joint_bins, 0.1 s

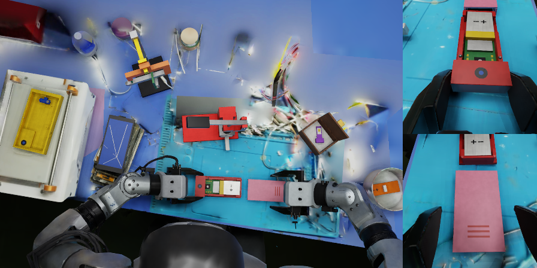R joints -11 -72 40 8 24 -32 52, 145 -171 35, 1 75 -66, 100 -2 0, 66. L joints -22 52 -55 -1 -19 -12 -36, 150 9 12, 1 -90 -44, -100 0 -2, 50. Camera 159 8 873, 14 0 -99, 4 -100 1

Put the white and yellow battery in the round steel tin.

126 124 128 111 125 146 121 210 128 128 128 128 128 128 128 107
